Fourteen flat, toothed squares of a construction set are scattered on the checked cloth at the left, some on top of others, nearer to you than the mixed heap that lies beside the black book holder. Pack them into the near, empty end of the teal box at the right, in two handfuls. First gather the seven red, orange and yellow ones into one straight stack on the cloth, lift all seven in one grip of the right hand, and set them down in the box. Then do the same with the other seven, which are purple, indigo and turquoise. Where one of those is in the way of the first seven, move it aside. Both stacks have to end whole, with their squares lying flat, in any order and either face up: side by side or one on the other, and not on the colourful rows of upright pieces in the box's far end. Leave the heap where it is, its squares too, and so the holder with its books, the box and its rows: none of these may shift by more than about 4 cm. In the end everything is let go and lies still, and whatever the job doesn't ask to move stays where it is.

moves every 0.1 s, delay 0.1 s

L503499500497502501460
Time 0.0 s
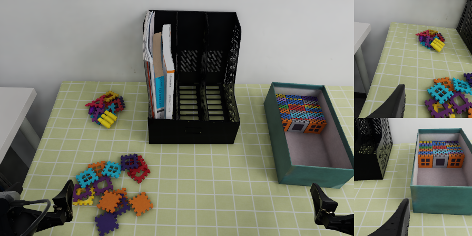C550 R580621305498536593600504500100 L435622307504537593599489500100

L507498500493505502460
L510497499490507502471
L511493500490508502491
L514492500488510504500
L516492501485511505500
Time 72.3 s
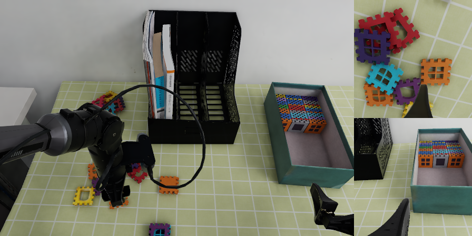C550 R580622305498536593600504500100 L467641313496600498527499404055

L495502505
L497505503
L499507503
L500508502
L500505502
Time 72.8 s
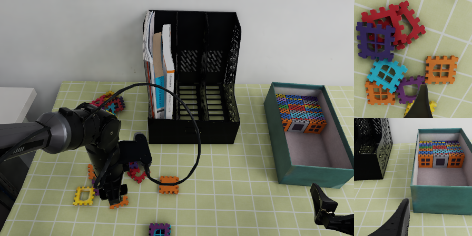C550 R580622305498536593600504500100 L466643314496600497529498404055

L499502501
hold
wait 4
L504514502
L508528502
L507532501
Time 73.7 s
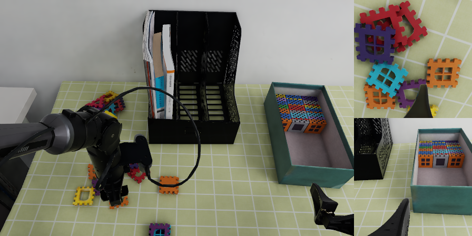C550 R580622305498536593600504500100 L466645314496600497529498404055

L505529500
L503519500
L503513500
L503507500
L502504499
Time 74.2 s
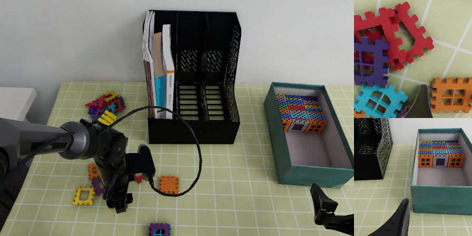C550 R580622305498536593600504500100 L467656315496600497529499404055

L502502499
L502501499
L501501498
L502501498
hold
hold
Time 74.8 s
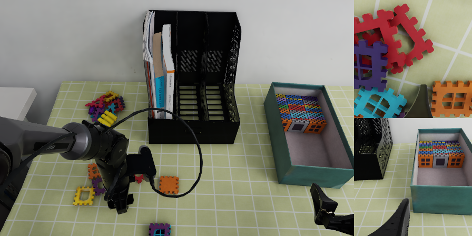C550 R580622305498536593600504500100 L467656315496600498529499404055

L500500500499500500479
L500500500499500500479
L499500500500501500489
L500500500500501500489
L500500500500500500489
L499491500
L499482500
L500470501
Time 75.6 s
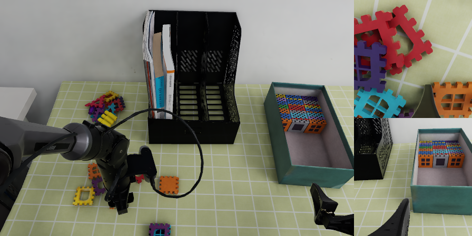C550 R580622305498536593600505500100 L467656315496600497529499404047

L501461501
L513465504500504500490
L524471506500508500490
L534480509500511500490
L539487509500512500490
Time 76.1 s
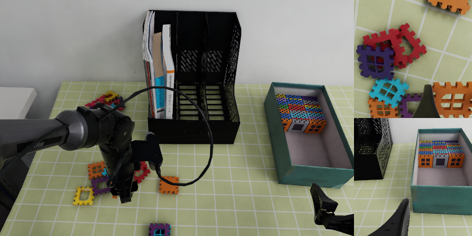C550 R580622305498536593600505500100 L472644317496600498524499403047

L541493509500512501490
L541495509500512501490
L527497505500508501490
L524498505499507500490
L522498505499507501490
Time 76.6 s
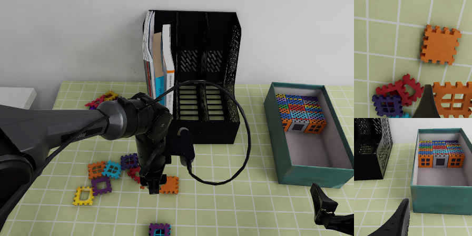C550 R580622305498536593600505500100 L488643320496600498510499401047

L524498506500508500490
L518498503500506500490
L514499502500505500490
L512500502500505501490
L512500502500504501490
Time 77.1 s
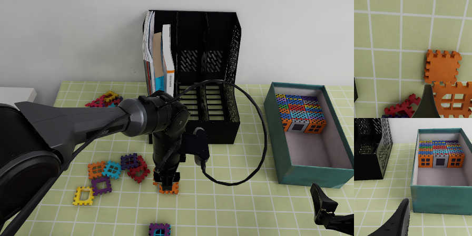C550 R580622305498536593600505500100 L495643322496600498503498400047

L511500502500504500490
L509499502500504500490
L506501501
L503503500
L502504500
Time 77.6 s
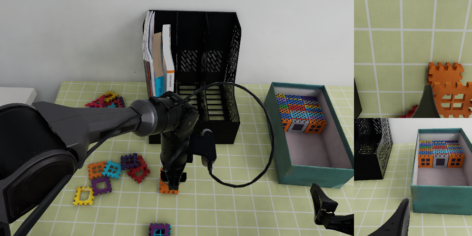C550 R580622305498536593600505500100 L499645323495600498499498400047

L502501500
hold
hold
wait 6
L500508500
L499517498
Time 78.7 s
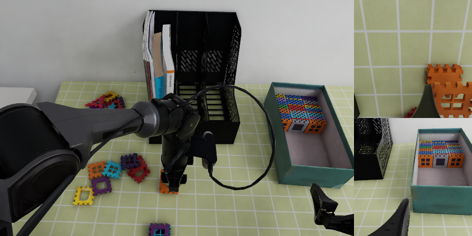C550 R580622305498536593600505500100 L499646323495600497498497400047

L499520498
L499520499
L500515500
L500510500
L500506499499500500514
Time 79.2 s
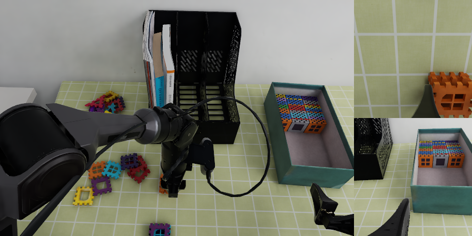C550 R580622305498536593600505500100 L499652322495600498498498400047

L499504499
L499503499
L499503499499500500491
L499503499499499501491
L499503499499499500495
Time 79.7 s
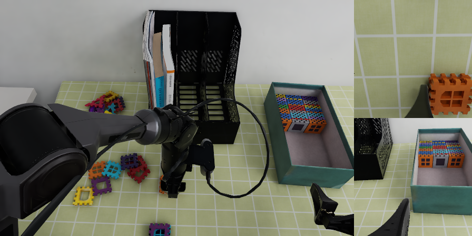C550 R580622305498536593600505500100 L499653322496600498497498400053

hold
hold
hold
L501489500500500500506
L501478500500500500506
L489472499
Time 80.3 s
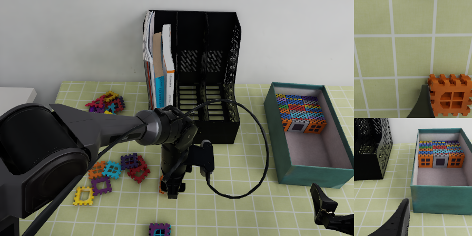C550 R580622305498536593600505500100 L499653322495600498497497400054

L477468497
L465475496
L456482495500499501500
L454488494
L454490494
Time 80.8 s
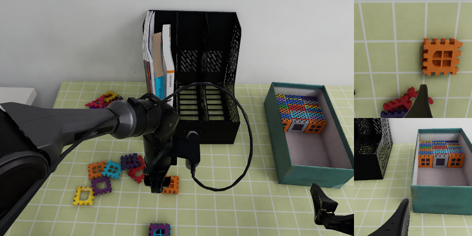C550 R580622305498536593600505500100 L490644321496600498497498400056

L455492495
L455493496501500500500
L456494497
L456495497
L456496497501500499500
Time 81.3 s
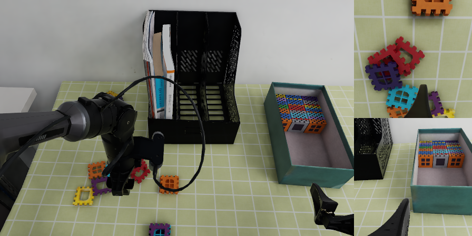C550 R580622305498536593600505500100 L470641318495600496499496400056

L456497496
L459498497501500500500
L464498497
L470498498
L475499498
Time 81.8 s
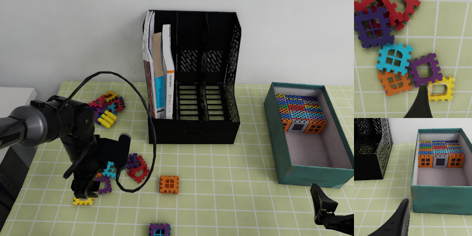C550 R580622305498536593600505500100 L453641316496600496500496400056

L480500499
L484501499502500500500
L486500500
L488500500
L490499500
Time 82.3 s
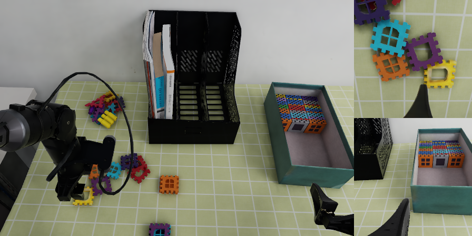C550 R580622305498536593600505500100 L446642315497600497500497400056

L493502500
L496504500
L497505501
L498504501
L498502500
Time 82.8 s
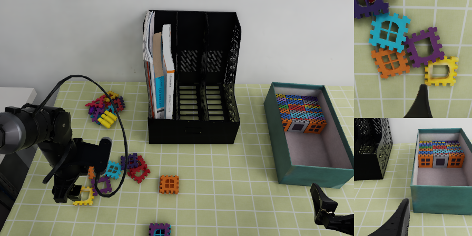C550 R580622305498536593600505500100 L445643315497600498500498400056

L498501500
L498501500
L498501500
L498501500
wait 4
L507491508499497495500
L514483517499494490500
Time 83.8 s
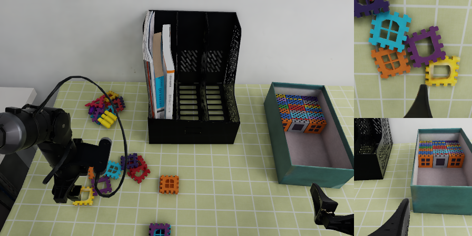C550 R580622305498536593600505500100 L444643316497600498500498400056

L523481527499492486500
L528485530498492484500
L531491531497492484500
L530494530497492484500
L522495520498494488500
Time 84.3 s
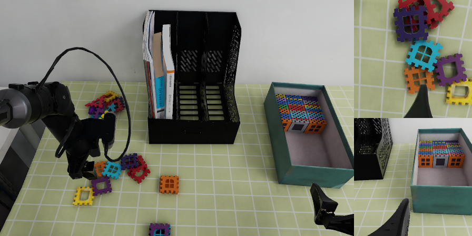C550 R580622305498536593600505500100 L453639328515599498510496401056

L520497518498495490500
L519498517498495490500
L518499517498496491500
L516498514499496492500
L513499511499497493500
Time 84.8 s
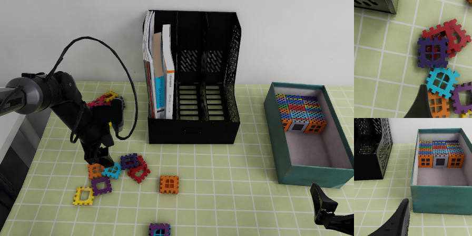C550 R580622305498536593600505500100 L460640336528596497517492402056

L511500509499497494500
L510501509500498494500
L509501508500498495500
L506502507501498496500
L504503506501499498500
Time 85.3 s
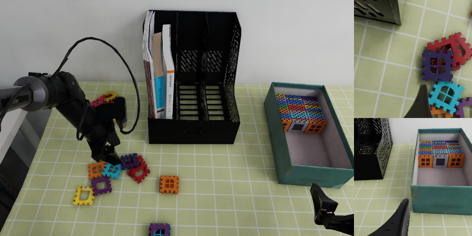C550 R580622305498536593600505500100 L463642338534594496519489402056

L503503505
L503501503
L503499502
L503498502
L503498501
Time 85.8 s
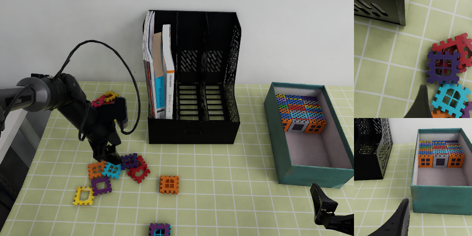C550 R580622305498536593600505500100 L463644339534594497519490402056

L503498501
L503497501
L503498501
L502498501
L502498501
L501498501
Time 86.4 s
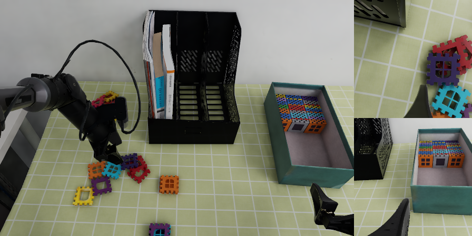C550 R580622305498536593600505500100 L464643339535594497520489403056

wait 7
L504512498501500493500
L508524497502501487500
L510529498501501489500
L509529500501500494500
L506521500
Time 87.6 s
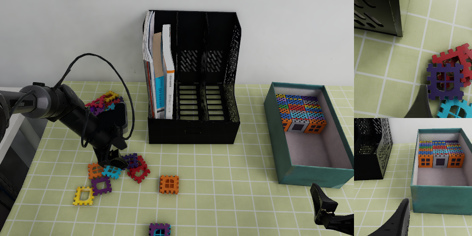C550 R580622305498536593600505500100 L467649339545589498518489402056

L504515499
L503511497
L502508497
L501507496
L500506496
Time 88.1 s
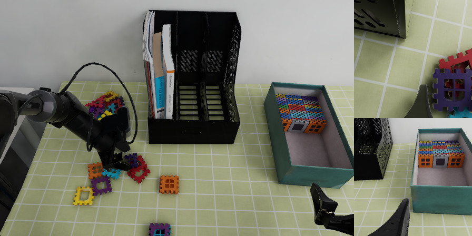C550 R580622305498536593600505500100 L468652340546589500518490402056

L500505496
L500505496
L500505496
L500505497
L500503498499500500479
L500501499500500500479
L500500500500500500489
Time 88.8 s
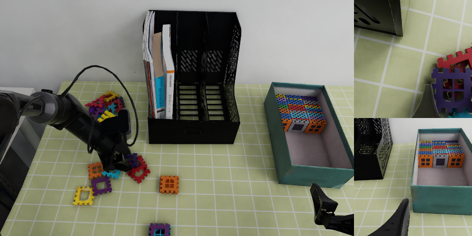C550 R580622305498536593600505500100 L468654339546589499518489402046

L500500500500500500489
L500500500500500500489
L500487500
L500475500
L504469488500502501490
L509469477501504502490
L513477466501505503490
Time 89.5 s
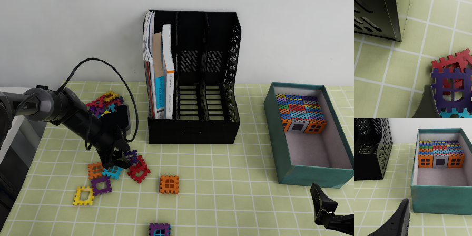C550 R580622305498536593600505500100 L469648338546589500518490402046

L516484459501506503490
L516489458501506503490
L516492461502505503490
L516493463503504503490
L517495464503504503490
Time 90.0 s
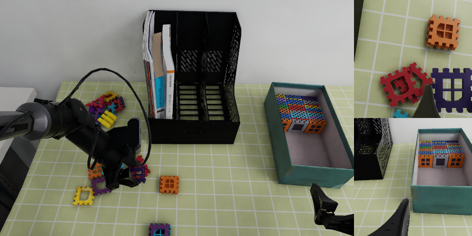C550 R580622305498536593600505500100 L476642322543590497510491401046

L517496464503504503490
L517496464503504504490
L517497464503504504490
L516498467503503503490
L510498478503502502490
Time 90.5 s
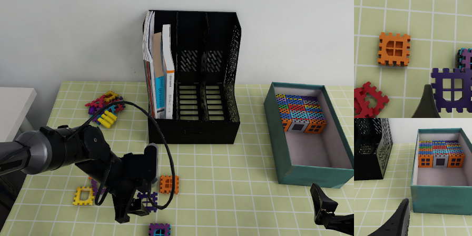C550 R580622305498536593600505500100 L484641304538592495502494400046

L509498484503501502490
L509499486503501501490
L508499486503501501490
L507499489
L506499492502501501490
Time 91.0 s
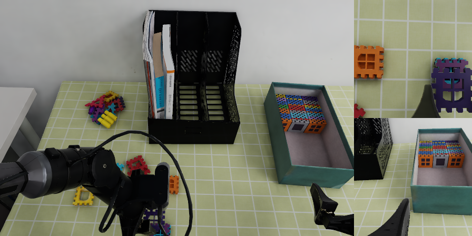C550 R580622305498536593600505500100 L488641296536593496499496400046

L504501495
L503502497
L503504499
L503505499
L503506499502500501490
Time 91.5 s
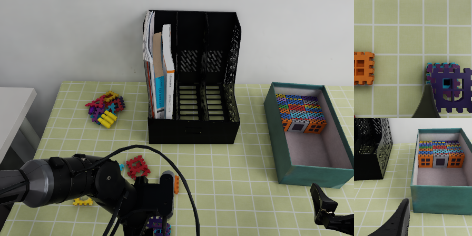C550 R580622305498536593600505500100 L490642292535593496497497400046

L502504500
L502502501
L501501502
L500501502
L500501502
